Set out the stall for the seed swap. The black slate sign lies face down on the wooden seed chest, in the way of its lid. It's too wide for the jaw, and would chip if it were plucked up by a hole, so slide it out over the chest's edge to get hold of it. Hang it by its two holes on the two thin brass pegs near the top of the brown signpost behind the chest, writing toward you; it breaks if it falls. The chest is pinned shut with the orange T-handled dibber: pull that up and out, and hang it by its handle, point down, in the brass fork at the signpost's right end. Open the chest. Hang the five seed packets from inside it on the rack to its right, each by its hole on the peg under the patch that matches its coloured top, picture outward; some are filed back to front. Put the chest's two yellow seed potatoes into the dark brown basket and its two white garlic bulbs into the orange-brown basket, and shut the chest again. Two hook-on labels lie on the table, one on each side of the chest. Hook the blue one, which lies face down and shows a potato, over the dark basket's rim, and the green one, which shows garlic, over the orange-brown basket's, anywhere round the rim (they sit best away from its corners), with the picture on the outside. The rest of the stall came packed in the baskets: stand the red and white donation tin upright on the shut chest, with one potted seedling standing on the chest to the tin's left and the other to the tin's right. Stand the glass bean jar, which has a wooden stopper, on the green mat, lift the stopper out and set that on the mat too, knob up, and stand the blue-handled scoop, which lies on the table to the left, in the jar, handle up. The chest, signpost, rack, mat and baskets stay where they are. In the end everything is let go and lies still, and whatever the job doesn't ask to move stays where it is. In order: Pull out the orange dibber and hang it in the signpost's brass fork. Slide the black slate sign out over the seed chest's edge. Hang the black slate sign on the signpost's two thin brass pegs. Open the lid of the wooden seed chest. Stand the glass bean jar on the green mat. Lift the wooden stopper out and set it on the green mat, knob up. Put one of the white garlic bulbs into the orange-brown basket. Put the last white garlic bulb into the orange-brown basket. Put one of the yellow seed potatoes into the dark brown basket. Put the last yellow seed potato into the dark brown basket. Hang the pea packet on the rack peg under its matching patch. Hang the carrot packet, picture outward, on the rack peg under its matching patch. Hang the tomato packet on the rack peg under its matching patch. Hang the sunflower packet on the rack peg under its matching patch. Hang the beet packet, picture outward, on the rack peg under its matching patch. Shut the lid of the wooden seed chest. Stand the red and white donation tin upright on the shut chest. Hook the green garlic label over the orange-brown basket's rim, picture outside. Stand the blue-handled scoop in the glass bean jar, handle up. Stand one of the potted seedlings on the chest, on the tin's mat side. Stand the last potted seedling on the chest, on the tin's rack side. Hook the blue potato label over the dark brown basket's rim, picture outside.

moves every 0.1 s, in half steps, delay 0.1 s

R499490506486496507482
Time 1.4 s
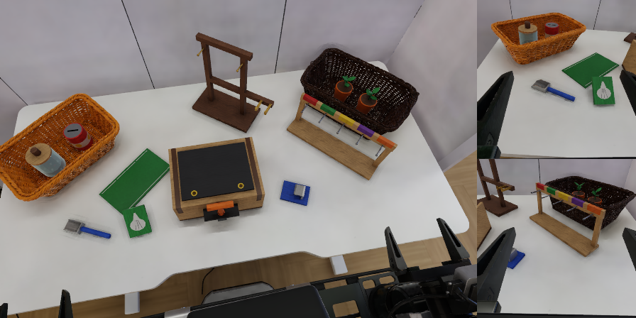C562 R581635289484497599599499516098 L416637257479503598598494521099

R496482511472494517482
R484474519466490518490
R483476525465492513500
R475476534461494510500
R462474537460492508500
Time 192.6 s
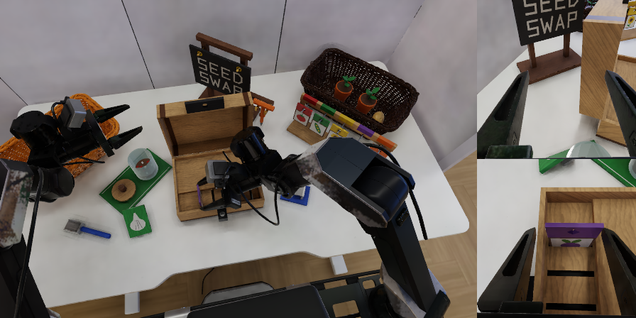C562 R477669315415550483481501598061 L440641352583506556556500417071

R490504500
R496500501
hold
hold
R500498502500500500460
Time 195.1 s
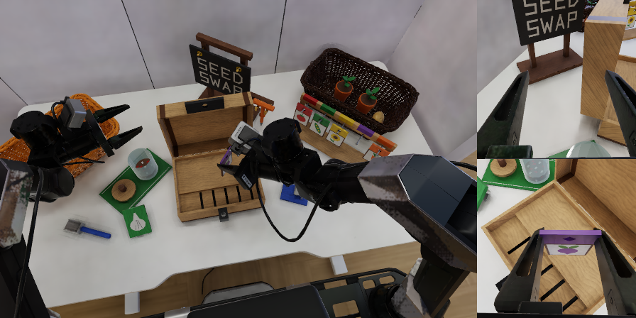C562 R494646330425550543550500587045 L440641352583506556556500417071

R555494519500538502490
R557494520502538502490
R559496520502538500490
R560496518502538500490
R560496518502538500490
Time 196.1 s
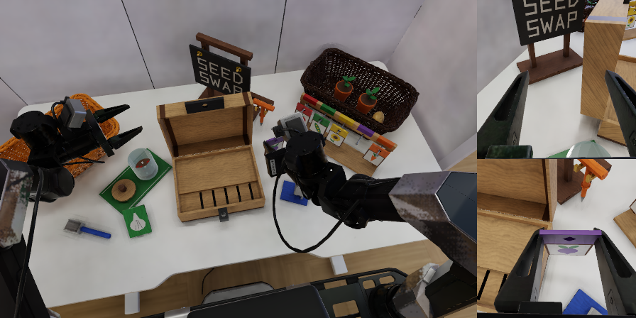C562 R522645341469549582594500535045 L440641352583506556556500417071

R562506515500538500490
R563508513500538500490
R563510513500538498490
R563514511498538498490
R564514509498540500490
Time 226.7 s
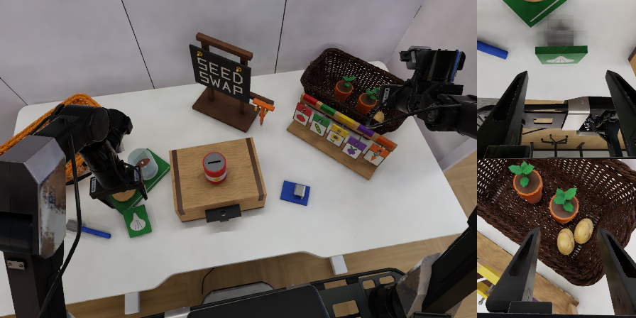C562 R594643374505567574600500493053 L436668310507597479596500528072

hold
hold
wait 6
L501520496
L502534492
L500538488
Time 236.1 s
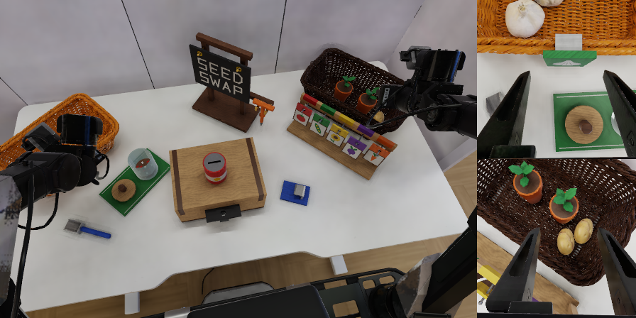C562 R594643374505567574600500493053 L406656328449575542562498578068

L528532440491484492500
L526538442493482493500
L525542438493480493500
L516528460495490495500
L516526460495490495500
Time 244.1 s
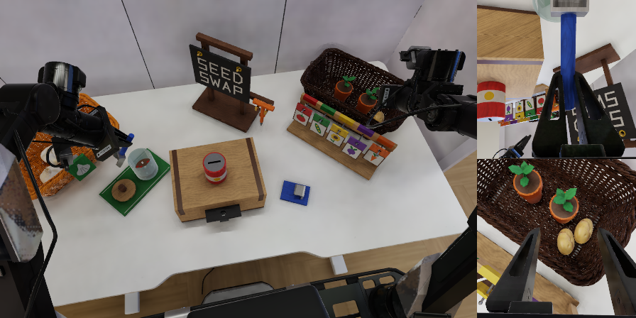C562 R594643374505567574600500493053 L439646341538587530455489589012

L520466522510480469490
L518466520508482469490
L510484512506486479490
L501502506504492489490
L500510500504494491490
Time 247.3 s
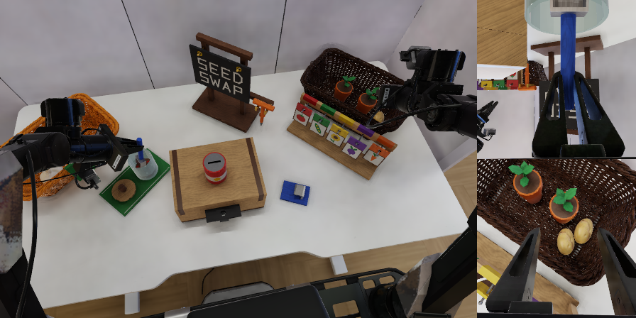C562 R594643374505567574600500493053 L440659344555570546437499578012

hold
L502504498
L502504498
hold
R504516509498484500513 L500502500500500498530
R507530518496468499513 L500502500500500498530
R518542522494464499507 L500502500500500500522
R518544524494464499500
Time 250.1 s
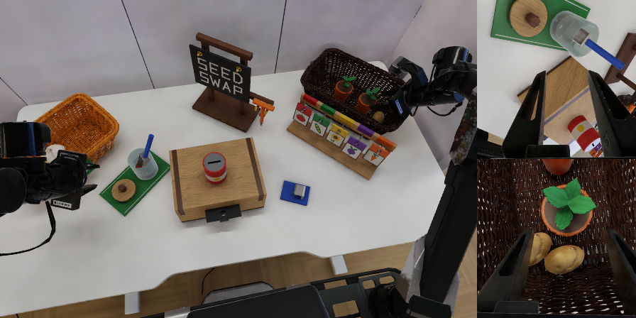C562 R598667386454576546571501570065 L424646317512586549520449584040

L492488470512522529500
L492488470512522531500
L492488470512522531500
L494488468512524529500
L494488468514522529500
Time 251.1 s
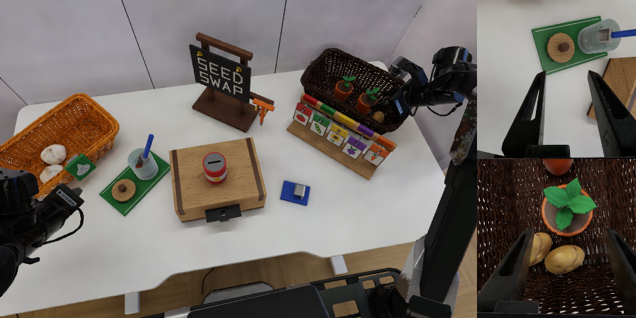C562 R598667386454576546571501570065 L417641303490574566575463554040

L492488468514522529500
L490488469514522529500
L488488469512520529500
L486488471513518527500
L489490475512514523500
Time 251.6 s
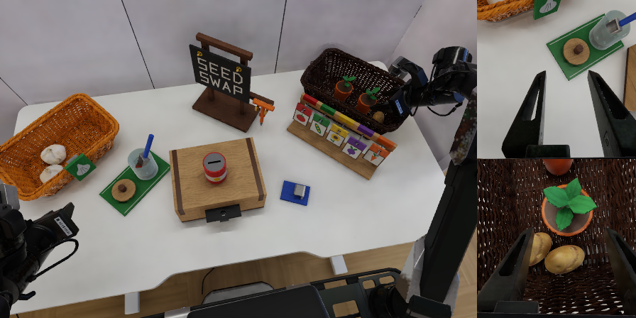C562 R598667386454576546571501570065 L415639296486564576593482533040

L492494480509510518500
L496496489504506509500
L496494489505506507500
L494494489506510511500
L493494486507510514500
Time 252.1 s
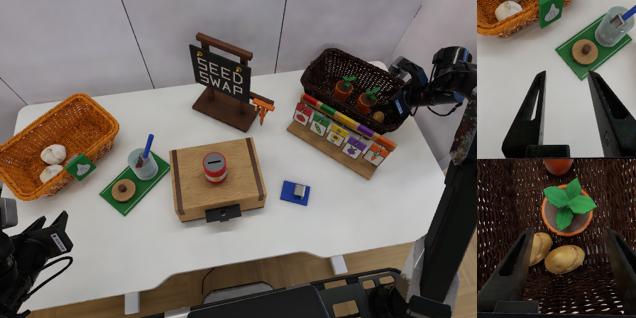C562 R598667386454576546571501570065 L413637292485558580597492523040

L493494484507508514500
L495494487506506509500
L497496493
hold
hold
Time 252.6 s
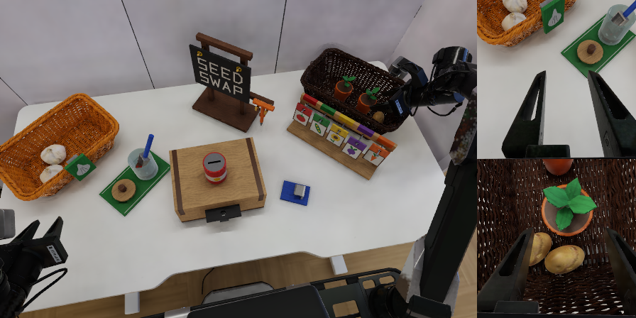C562 R598667386454576546571501570065 L412637290485553583598499518040

hold
R492512509
R485522515
R482526517
R481528514
R487524512
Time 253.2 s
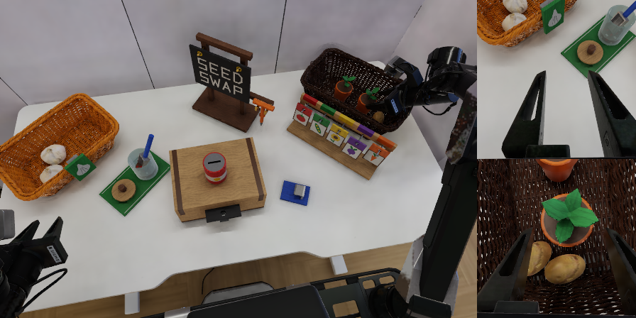C562 R596669388453575546571501570065 L412636290485553584598499518040

R492520509
R492518509500502498500
R492516509
R491518506
R493518507
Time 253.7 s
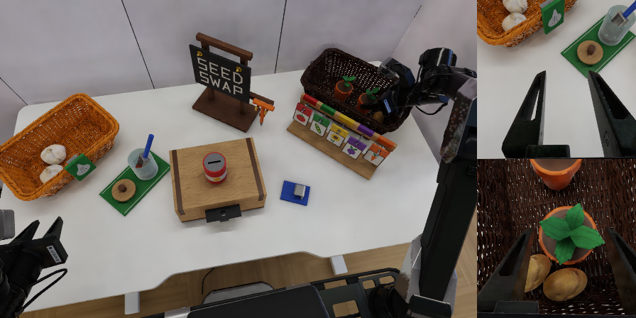C562 R594672391454575547572500570065 L412636290485553584598499518040

R497516504
R500510502
R502506500
R500506500
R502506500
R502504502
R500504500
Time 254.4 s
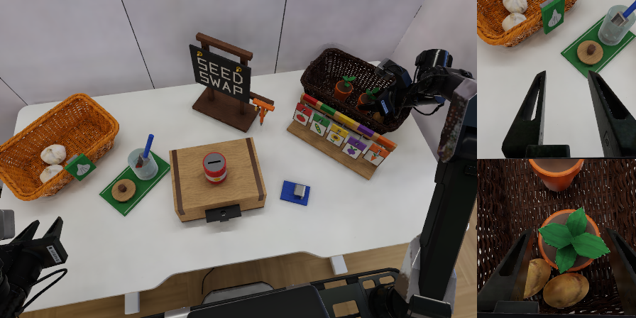C562 R593673391454575547572500570065 L412636290485553584598499518040

R500504500
hold
hold
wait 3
R500500500500500500460
R500500500500500500460
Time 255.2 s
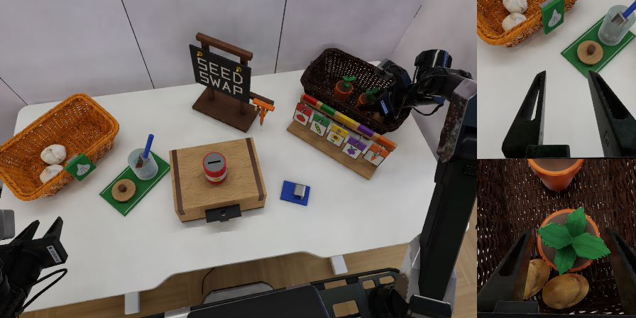C562 R593674391454575547572500570058 L412636290485553584598499518040

R500500500500500500460
R500500500500500500460
R500500500500500500460
R500500500500500500460
R500462500
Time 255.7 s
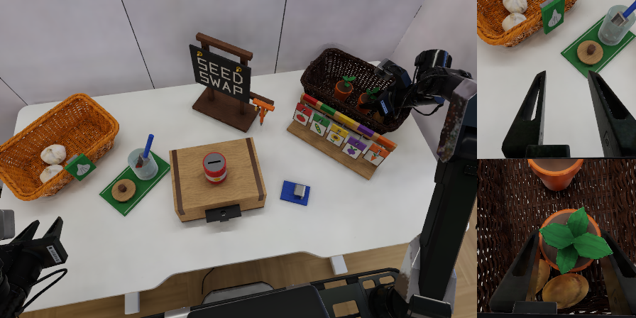C562 R593674391454575547572500570050 L412636290485553584598499518040

R500424500
R499392494
R500372492508500500490
R499368477508500500490
R499372467506500499490
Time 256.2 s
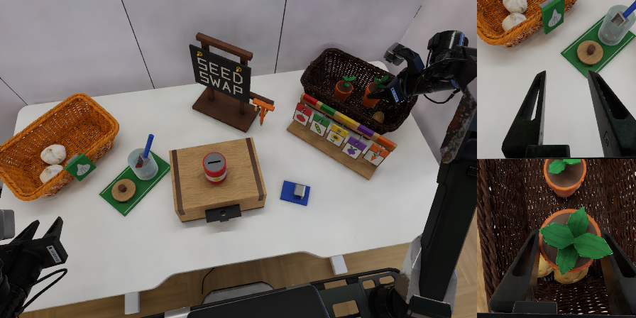C562 R593657388454576545572503570050 L412636290485553584598499517040

R478384457504496499490
R461392453506494499490
R444422454506490499490
R437446459504490499490
R435464460502490500490
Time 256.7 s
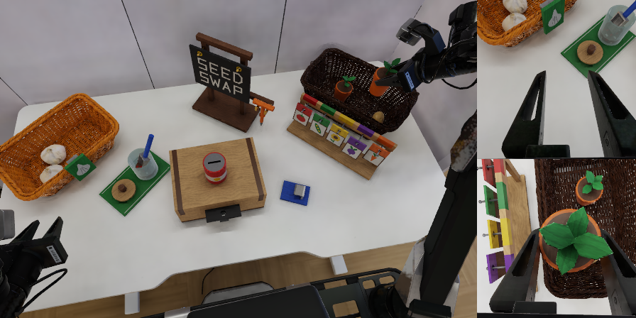C562 R585635378452576544569501573050 L412636290485553584598499517040

R458478475502492500490
R458480475502492500490
R447482471502492500490
R434478464502490500490
R450480476504492501490
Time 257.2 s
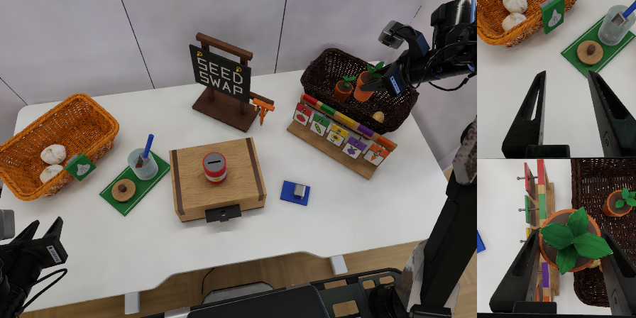C562 R572631371449576540564502577050 L412636290485553584598499517040

R454484476504492501490
R446488473502492500490
R431486466502488500490
R450486476504490501490
R454488476504492501490
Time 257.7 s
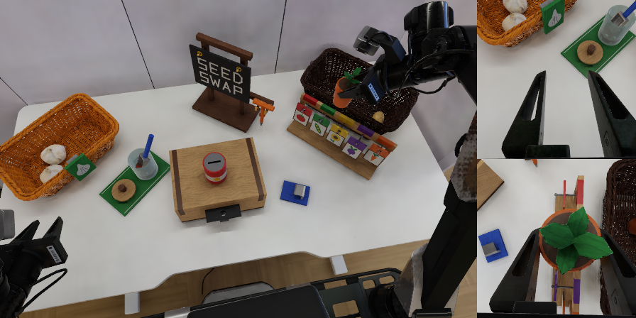C562 R558629364446576536557502582050 L412636290485553584598499517040

R446492475502492500490
R429490467502488500490
R449490477502490500490
R453490478504492501490
R444492474504492501490
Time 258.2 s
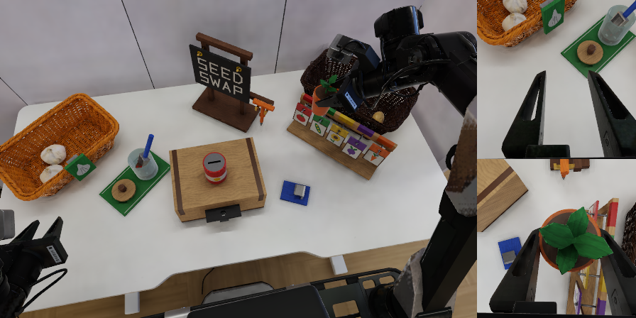C562 R546629358444576532551501586050 L412636290485553584598499517040

R428492465504488501490
R450492476502490500490
R453492478502490500490
R446494477502492500490
R429494467502488502490
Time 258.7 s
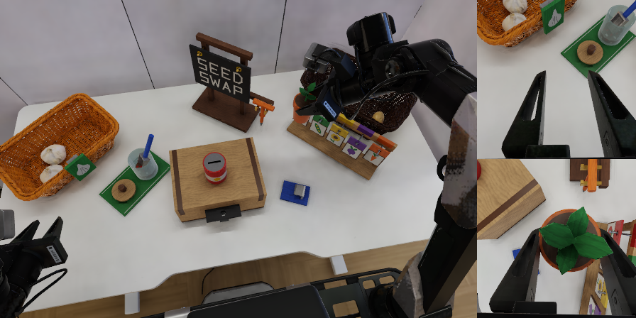C562 R533629352442576529545501589050 L412636290485553584598499517040

R449492477504490503490
R453492478502492500490
R444490476502492500490
R429492467502486502490
R451492478502490502490
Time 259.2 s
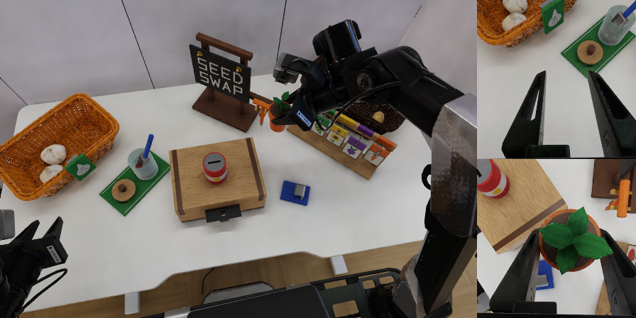C562 R519628346440576524538501592050 L412636290485553584598499517040

R453494482504492503490
R441494478504492501490
R427494469502488500490
R447494479502490502490
R453496482502492502490
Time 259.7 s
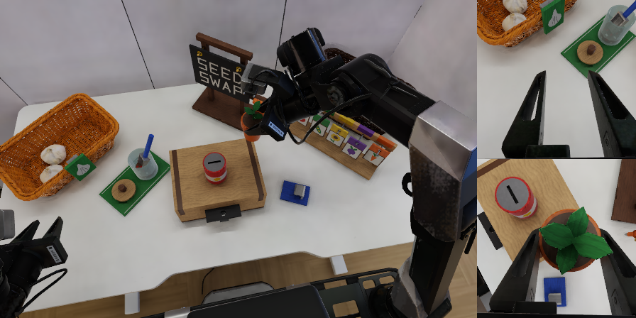C562 R505628339438576520530500595050 L412636290485553584598499517040

R444498476500492500490
R429496467502488500490
R449496477502490502490
R453498480502492502490
R443502478500492502490
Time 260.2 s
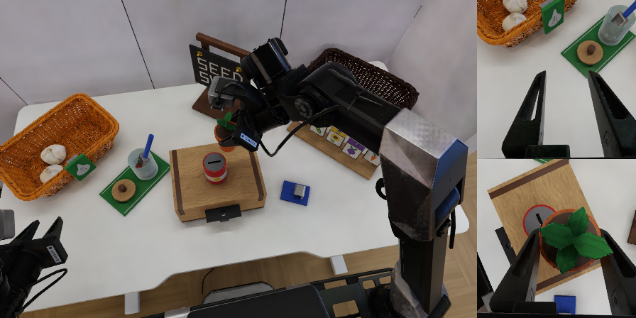C562 R493629334437576515524500597050 L412636290485553584598499517040

R429502469502488502490
R450500476502490502490
R453506480500492500490
R446510477500492500490
R430508473502490502490
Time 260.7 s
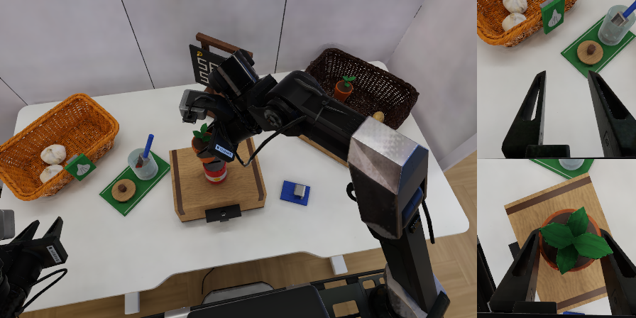C562 R480631329436577510517501599050 L412636290485553584598499517040

R452506476502492502490
R466528487502494502490
R472546488500496500490
R474550489500496500490
R482548488
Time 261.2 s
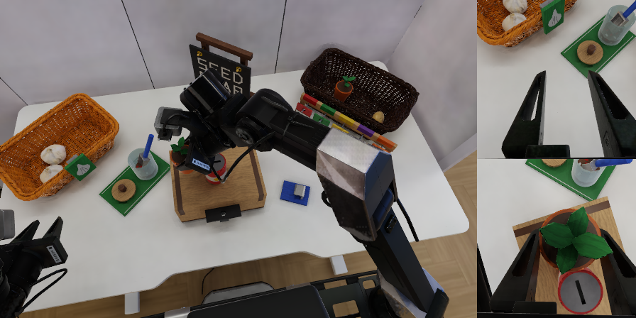C562 R469638324435576507511500599050 L412636290485553584598499517040

R495542497
R502536500
R502522500
R500512500
R500506500
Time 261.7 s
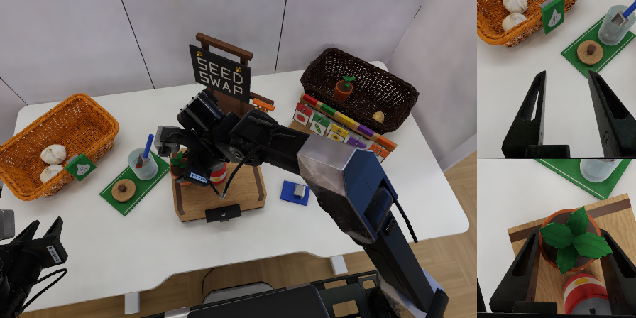C562 R468649323436577506510501600050 L412636290485553584598499517040

R500506502
R500504502
R500504502
R500506502
R502504502
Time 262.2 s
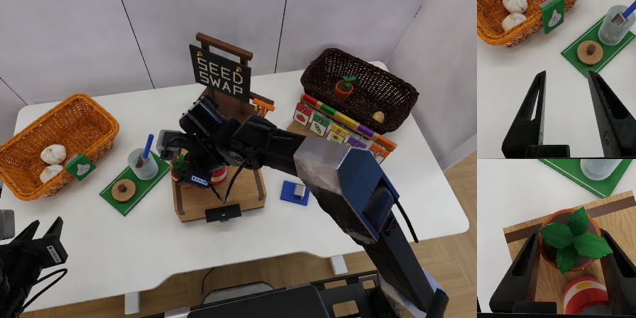C562 R468652323436576506510500600050 L412636290485553584598499517040

hold
hold
hold
hold
R500500500500500500517
R500500500500500500517
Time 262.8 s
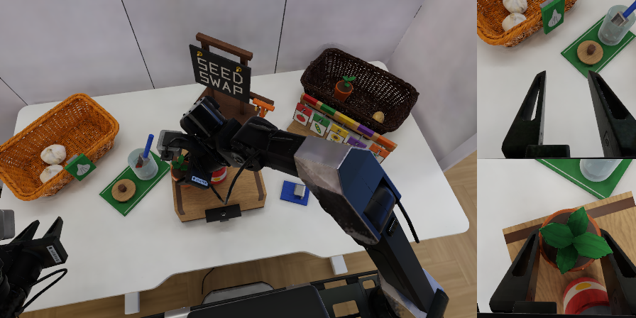C562 R468652323435576507510500600050 L412636290485553584598499517040

R500500500500500500515
hold
hold
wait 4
R529470498
R558442497500502500500
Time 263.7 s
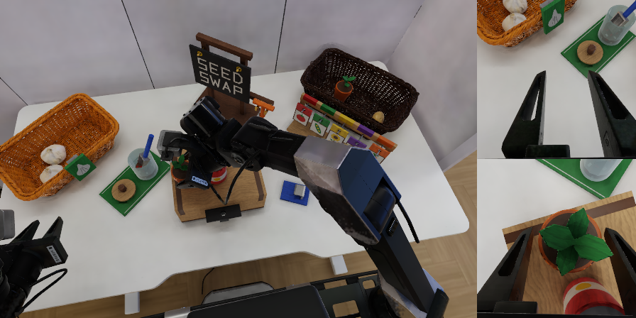C562 R468652323435576506510500600066 L412636290485553584598499517040

R574438507502506502500
R573454511503506505500
R575476511500506502500
R549488508
R549490512502506502500
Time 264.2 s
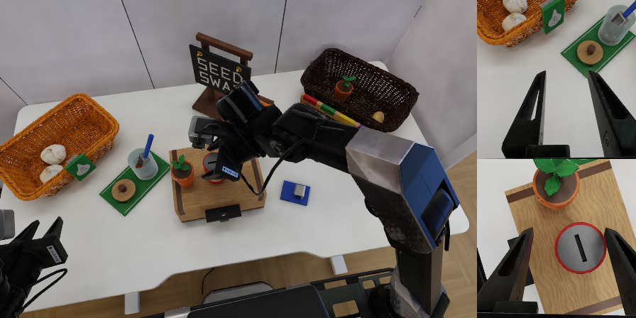C562 R484642325435575509514500599066 L412636290485553584598499517040

R560490514501506504500
R574484517501508504500
R556486517503508505500
R551490519503506505500
R559494522501506504500
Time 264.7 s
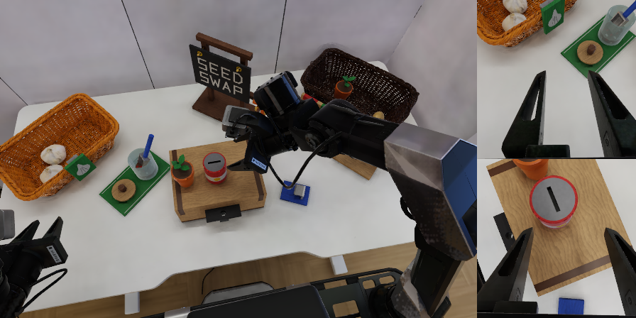C562 R498640328434573514519499598066 L412636290485553584598499517040

R573494533501510504500
R552492525502508502500
R550494524502508502500
R556494528501508504500
R570496539501512504500
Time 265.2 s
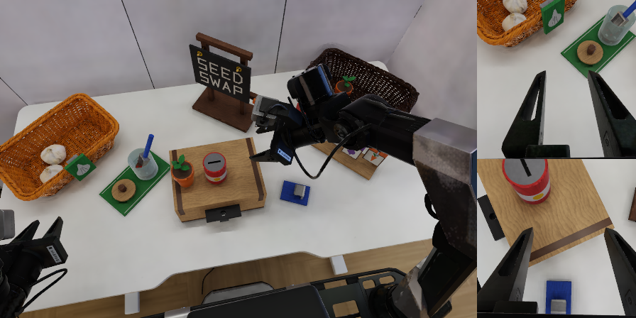C562 R511639334432571518525499597066 L412636290485553584598499517040

R549496528504508503500
R547496528502508502500
R554496534501508504500
R567496544503512505500
R549498530501510504500
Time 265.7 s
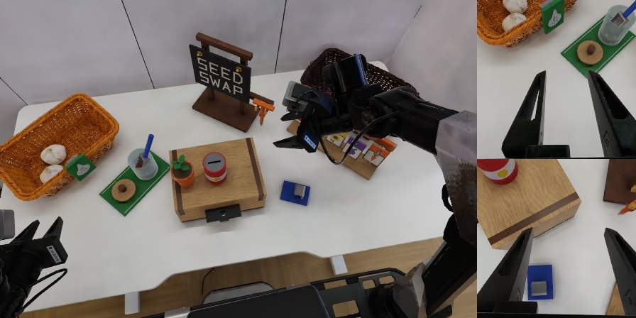C562 R524638343432569525532498595066 L412636290485553584598499517040

R547500530499508504500
R554502535501508504500
R566502546501512504500
R546502534502510502500
R546502534500508502500
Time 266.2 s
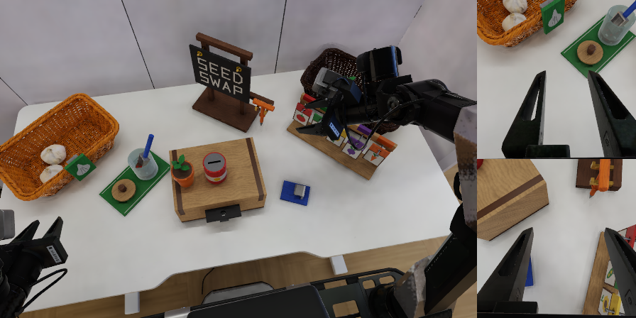C562 R538638351432566531540498592066 L412636290485553584598499517040

R551502539501508504500
R563506550501512504500
R546506534502508502500
R544508535502508502500
R551512541501508504500
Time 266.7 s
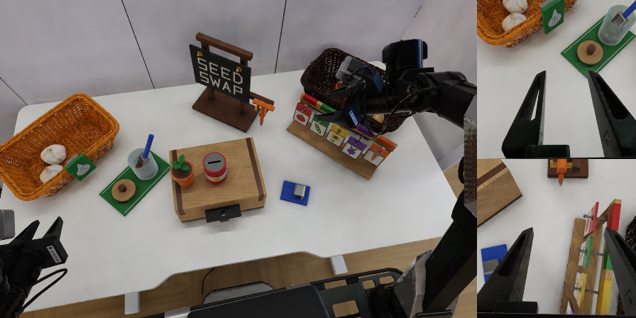C562 R549639360432564537546498589066 L412636290485553584598499517040

R561516549499510504500
R546514536500508502500
R539514537502506502500
R545520542501506504500
R555526550501510504500
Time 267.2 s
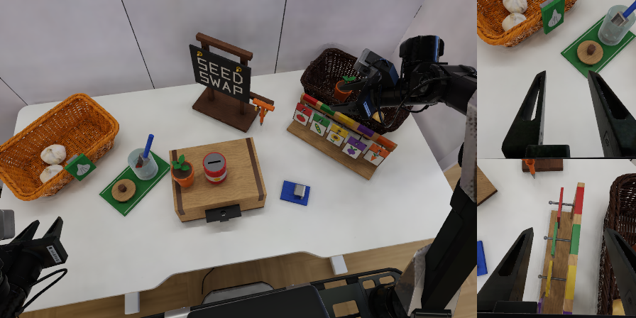C562 R560642369433562541551498586066 L412636290485553584598499517040

R543522537500508502500
R536526536502506502500
R538532544502506502500
R543540550502506502500
R535532538
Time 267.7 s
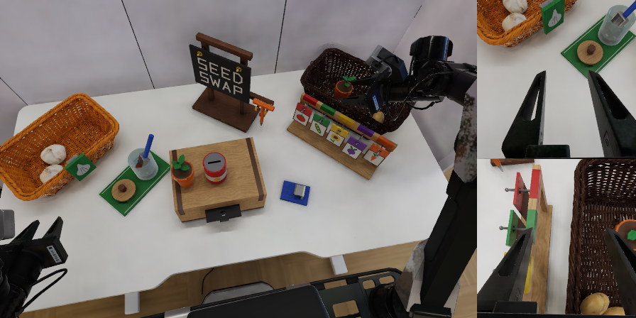C562 R570648379434560545557500582066 L412636290485553584598499517040

R529534537502504502500
R530540543502506502500
R534544546502506502500
R528540534
R523532529502504502500
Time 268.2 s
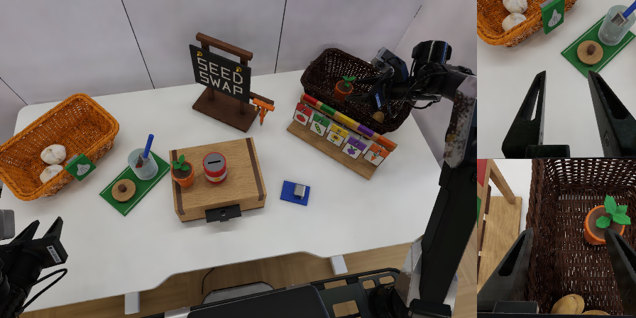C562 R578658388435559548560500580066 L412636290485553584598499517040

R519526528
R517524526
R516522522502502500500
R513520515
R510514512
